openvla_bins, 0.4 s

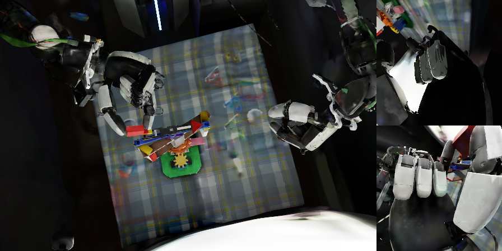R -106 1 815, 14 96 24, -96 19 -20, 32, tips 39 103 72, 40 45 78, 22 77 8, 37 76 -6, 51 75 -20. L 204 -13 980, -98 18 7, 17 65 74, 24, tips 45 -94 67, 42 -43 69, 27 -70 9, 41 -69 -5, 55 -66 -17. Camera 1104, 0 -20 -98

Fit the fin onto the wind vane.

129 128 134 131 129 125 46 128 128 128 128 128 128 128 128 128 128 128 128 128 128 128 128 128 128 128 128 128 79 128 128 128 128 128 128 128 128 128 128 128 128 128 128 128
